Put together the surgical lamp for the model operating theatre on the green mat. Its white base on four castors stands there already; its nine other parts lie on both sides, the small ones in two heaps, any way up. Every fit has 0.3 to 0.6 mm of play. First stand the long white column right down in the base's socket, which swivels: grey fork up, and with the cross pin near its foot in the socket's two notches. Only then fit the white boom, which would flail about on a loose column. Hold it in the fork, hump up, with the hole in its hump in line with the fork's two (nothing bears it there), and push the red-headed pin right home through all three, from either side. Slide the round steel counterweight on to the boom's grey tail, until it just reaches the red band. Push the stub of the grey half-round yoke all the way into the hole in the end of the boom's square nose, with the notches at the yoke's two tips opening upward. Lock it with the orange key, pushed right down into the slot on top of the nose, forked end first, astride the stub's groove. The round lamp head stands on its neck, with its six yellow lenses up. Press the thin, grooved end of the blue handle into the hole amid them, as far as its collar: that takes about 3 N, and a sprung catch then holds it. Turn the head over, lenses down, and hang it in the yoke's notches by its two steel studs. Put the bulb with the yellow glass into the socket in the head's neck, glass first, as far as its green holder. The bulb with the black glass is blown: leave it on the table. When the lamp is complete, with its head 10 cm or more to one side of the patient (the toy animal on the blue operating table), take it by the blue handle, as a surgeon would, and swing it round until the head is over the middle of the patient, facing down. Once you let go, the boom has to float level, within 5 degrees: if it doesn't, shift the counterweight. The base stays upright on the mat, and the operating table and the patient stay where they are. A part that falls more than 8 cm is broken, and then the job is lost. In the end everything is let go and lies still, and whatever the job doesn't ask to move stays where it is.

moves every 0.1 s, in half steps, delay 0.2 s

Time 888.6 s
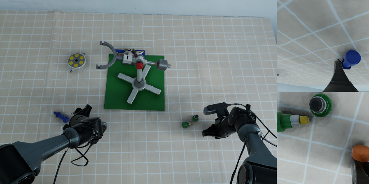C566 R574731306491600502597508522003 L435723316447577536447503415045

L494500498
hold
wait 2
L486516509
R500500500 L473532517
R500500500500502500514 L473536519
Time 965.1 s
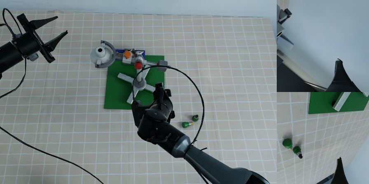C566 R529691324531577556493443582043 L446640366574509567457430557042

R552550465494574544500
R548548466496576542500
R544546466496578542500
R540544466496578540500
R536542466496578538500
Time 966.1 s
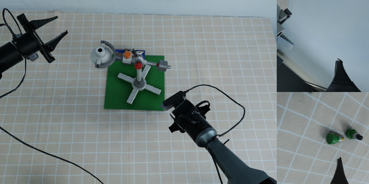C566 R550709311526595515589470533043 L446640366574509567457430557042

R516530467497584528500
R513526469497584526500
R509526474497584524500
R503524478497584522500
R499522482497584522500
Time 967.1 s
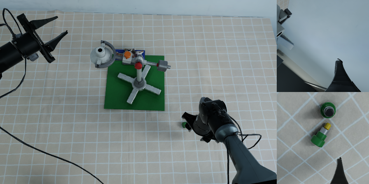C566 R555718303498600494570497428043 L446640366574509567457430557042

R465508564497574522500
R465506566499556518500
R469504556501538512500
R480504535500522508500
R487502517500512504500
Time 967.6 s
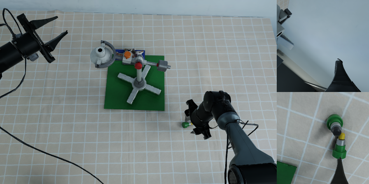C566 R549720313483598496530501405043 L446640366574509567457430557042

R492502506
R494502504
R494502504
R494502504
R494502504
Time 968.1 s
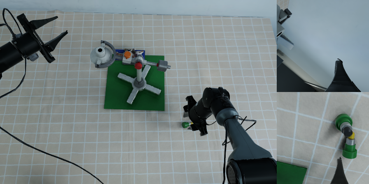C566 R549720314482598496527501404043 L446640366574509567457430557042

R496500502
hold
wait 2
R496516500
R494530500
R494538498
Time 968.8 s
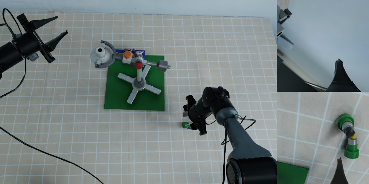C566 R548721315482598497526502403043 L446640366574509567457430557042

R496534494
R496528492
R496524492
R496524492
R498518492
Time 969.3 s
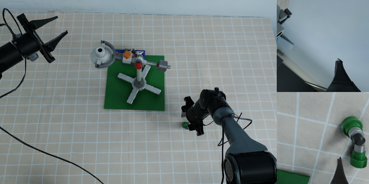C566 R547727316481598498525503403043 L446640366574509567457430557042

R498518492
R498520492
R498522490
R498516490
R498510490
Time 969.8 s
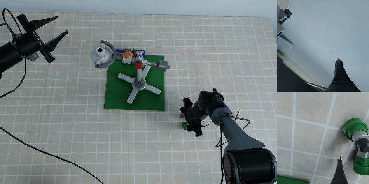C566 R547730316481598498524502403043 L446640366574509567457430557042

R500506492
R500506492
R500506492
R500504492
R500502496
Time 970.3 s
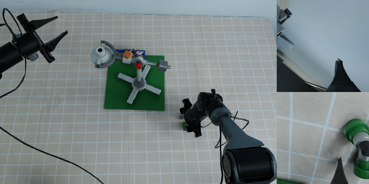C566 R547731315482598497525502403043 L446640366574509567457430557042

hold
hold
hold
R500500500500500500460
R502500500500500498460
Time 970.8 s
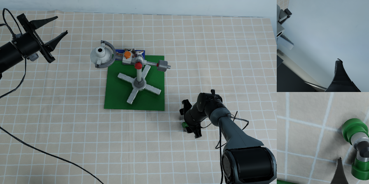C566 R547731315482598497526502403043 L446640366574509567457430557042

R502500500500500498471
R502500500500500500478
R502484498500502500478
R502468496498502500478
R502448498
R502430500
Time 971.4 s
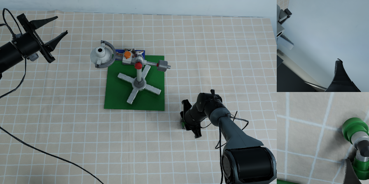C566 R547730314481598497526502403023 L446640366574509567457430557042

R504444500
R504466498
R504484498
R504488500
R506488502
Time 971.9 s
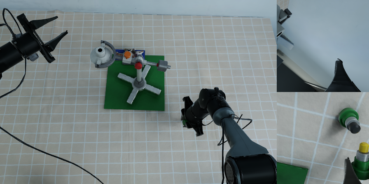C566 R546723314481598496526501403023 L446640366574509567457430557042

R506488502
R504490502
R502494502
hold
hold
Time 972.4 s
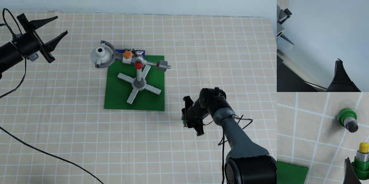C566 R546722314481598496526501403023 L446640366574509567457430557042

hold
R485486513512504505490
R467472526525510513490
R444444543541520524490
R427426554554526531490
R425404556560532539490
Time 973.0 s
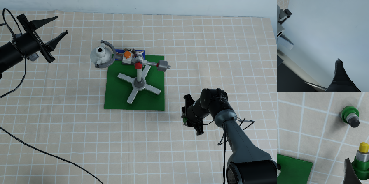C566 R544717317477597507522512403023 L446640366574509567457430557042

R429390556562536543490
R433384555558536545490
R435382559554534545490
R437384563548532548490
R437384565544532548490
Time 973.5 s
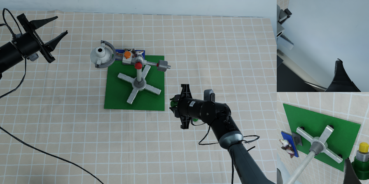C566 R528693329459573554489555417023 L446640366574509567457430557042

R437386567538532548490
R435384569537532550490
R433384569533534554490
R431392571529536555490
R429400568523540559490
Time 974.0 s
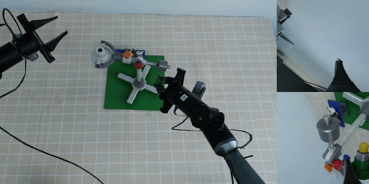C566 R513670342453541578454564439023 L446640366574509567457430557042

R427404564519542563490
R427418556511548570490
R426430548506552572490
R418454544500554572490
R412474540493554570490
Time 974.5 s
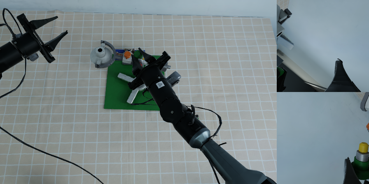C566 R495651353466512593416540464023 L446640366574509567457430557042

R406494547493546560490
R402508553495538552490
R422528544496526536490
R442546533497518524490
R467554518499510512490
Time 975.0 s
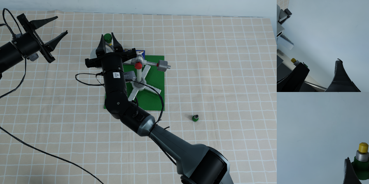C566 R474650363487504599401504487023 L446640366574509567457430557042

R482554509498506506490
R494536502
R500522500
R502514498
R502512498
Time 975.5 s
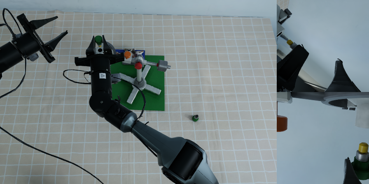C566 R470656364489504599401499489023 L446640366574509567457430557042

R502512498
R502512500
R502512500
R500510500
R500506500
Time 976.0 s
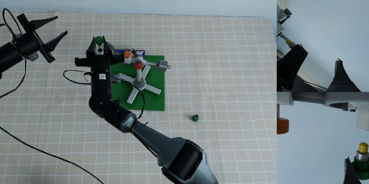C566 R471658364490505599400500490023 L446640366574509567457430557042

hold
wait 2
R498504500
R498508498
R496512498
R494514498
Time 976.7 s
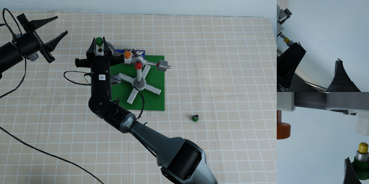C566 R471658364490505599400500490023 L446640366574509567457430557042

R496512500
R498508500
R498506500
R500504500
R500504500
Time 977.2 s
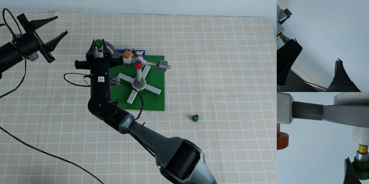C566 R470661364490505599400500490023 L446640366574509567457430557042

R500504500
R500506500
R500506500
R500506500
R500506500
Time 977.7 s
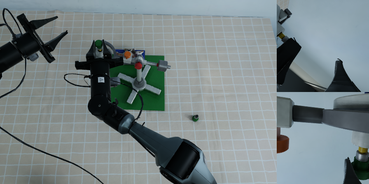C566 R470662364490505599400500490023 L446640366574509567457430557042

R500504500
hold
hold
hold
R500506500
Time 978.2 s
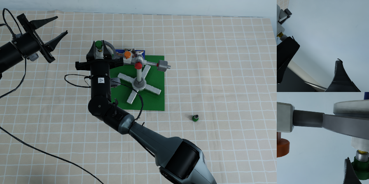C566 R470662364490505599400500490023 L446640366574509567457430557042

R498510502498500498490
R500508502
R500504500
hold
hold
R500502500
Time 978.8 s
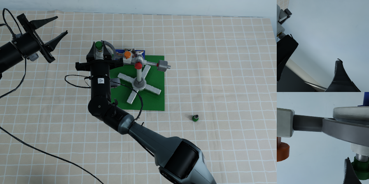C566 R470663364490505599400501490023 L446640366574509567457430557042

R500504500
R500506500
R500510500
R500510502
R500510502
R500510502
R500510502
R500510502
R500508502
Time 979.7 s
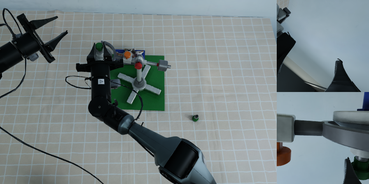C566 R470665364490506599400501490023 L446640366574509567457430557042

R500506502
hold
hold
hold
hold
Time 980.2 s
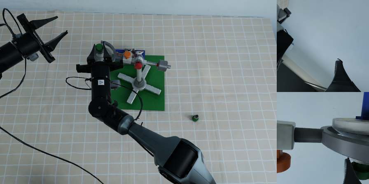C566 R470666364490506599400501490023 L446640366574509567457430557042

R502500502502500502516
R504500502502500500516 L498502500
R505486482500500500513
R506470462
R520438457507496486500
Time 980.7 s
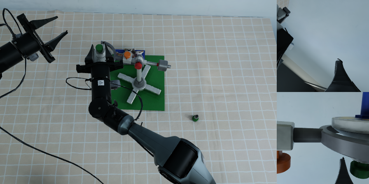C566 R470667364490506599401501490037 L446640366574509567457430557042

R532410456515490471500
R549402478521484447500 L509520486498498508500
R554404495529478431500 L519538473497494518500
R558418505530478420500 L523564447498490534500
R558432503530478416500 L527580429500488548500
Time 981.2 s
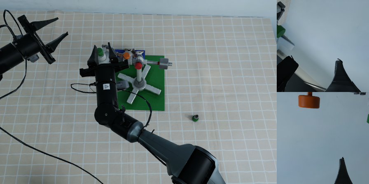C566 R478651358482498598406530483037 L448645364573514567460429558042

R558446493530480414500 L518592413503488558500
R557454487530482414500 L508596410505488562500
R559466481528484413500 L491596406511490564500
R559476475526486413500 L481594407515492563500
R561488471526486411500 L464598426520494571500
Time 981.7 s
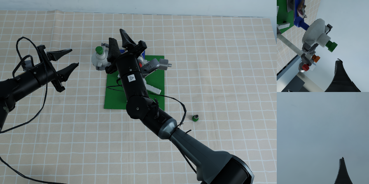C566 R490642357466495594441579483037 L452665345559539571486419556042

R562496467524486411500 L451600446522494579500
R564508463524488411500 L443588475528496587500
R566516461522488411500 L442574495532498589500
R568526457520488409500 L448550511538504586500
R570532455518488409500 L455532518540508584500
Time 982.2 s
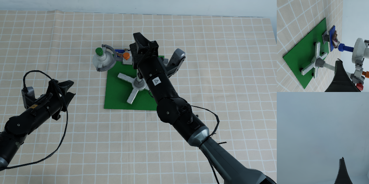C566 R504642350457504590497600494037 L444686335533554578531416545042

R574542452515488407500 L469516526544512582500
R578548450516490409500 L483506529546516580500
R581556446511488407500 L503492530550522576500
R585560444509488407500 L519480529552526574500
R589566442505488408500 L542472530555530569500
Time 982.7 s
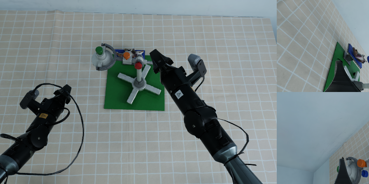C566 R517650342457521588551586504037 L440692338515545588572434522042

R593570437503486408500 L560468531557532567500
R597576433499486408500 L582468538559536561500
R599578429497486408500 L598468543561540559500
R595576431494488416500 L607482553558538549500
R591570433490488420500 L611490563558536541500
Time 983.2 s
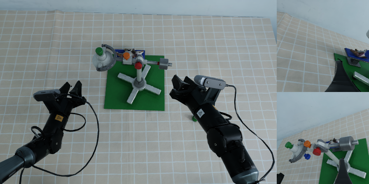C566 R536665329469544584591540512037 L451691344521523595595472486042

R571554446491490438500 L591496554547530528500
R554538457492492454500 L570498541535522518500
R531520474495496474500 L543490522522514509500
R515508487497498488500 L523486511514508501500
R508500494 L512482503510504500500
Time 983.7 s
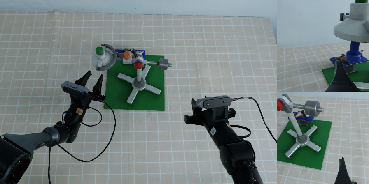C566 R550675319484558580598503517037 L467695353536506593593499464042

R504498496 L508482502510504498500
R504498496 L508482504508502498500
R502498496 L508482504508502498500
L506484502506502498500
L502490500
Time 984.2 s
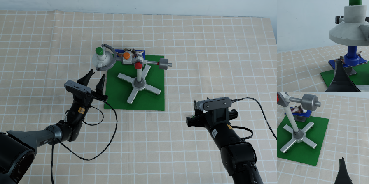C566 R551675318485558580598500518037 L468694354537503593593501463042

L502496500
hold
hold
hold
hold
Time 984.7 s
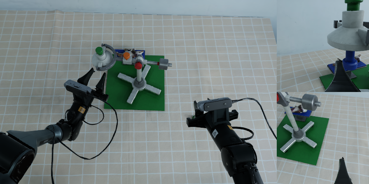C566 R551675318485559580598501518037 L469693354538501593593501462042

L509510516
L517518527
L522522533
L513514521
L511510517
L511508517
L511508517
